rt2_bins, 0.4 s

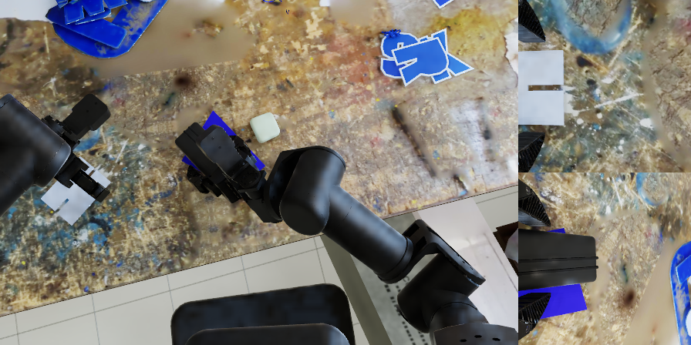R 446 54 26, 55 38 -74, 57 -82 0, 77. L 442 314 9, -1 0 -100, -74 -67 1, 99. Camera 157 -8 1046, 23 -3 -97, -14 -99 0

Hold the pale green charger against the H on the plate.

0 127 127 157 128 128 129 1 128 128 128 128 128 128 18
